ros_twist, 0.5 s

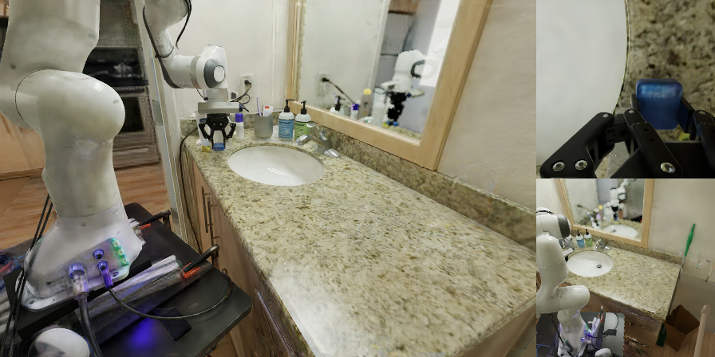R 496 226 37, -2 0 -100, -78 63 1, 40. Camera -97 -567 382, 67 60 -45, 67 -74 1

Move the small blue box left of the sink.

twist: {linear: {x: -0.003, y: 0.006, z: -0.027}, angular: {x: 0.00, y: 0.00, z: 0.00}}
gripper: {position: 0.000}
